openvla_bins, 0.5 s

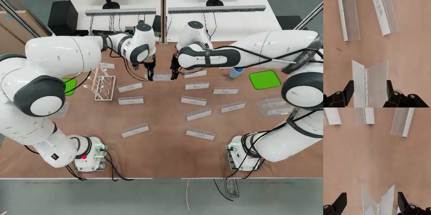R 69 -230 862, -21 38 90, 1 92 -39, 88. L -70 -219 874, 2 39 92, 2 -92 39, 60. Camera 936, -1 -35 -94

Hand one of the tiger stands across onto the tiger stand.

127 129 132 128 128 128 254 139 128 127 127 129 129 56
